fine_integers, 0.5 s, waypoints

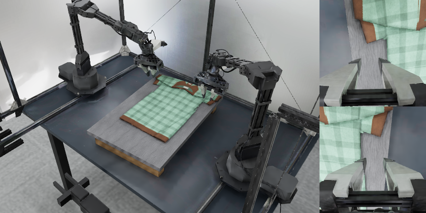R 185 -170 148, 0 10 -99, 14 -99 -10, 27. L 156 147 148, 15 -8 -98, 6 -99 9, 28. Camera -827 -729 989, 60 50 -62, 64 -77 0
18486,-16999,14774,-30332,-2076,-159,2723,15627,14716,14845,30439,1036,2335,2779

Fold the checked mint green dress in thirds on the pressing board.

6423,-16441,14838,-28038,-9184,-2581,2812,4367,9490,14863,28846,-6328,4432,2824
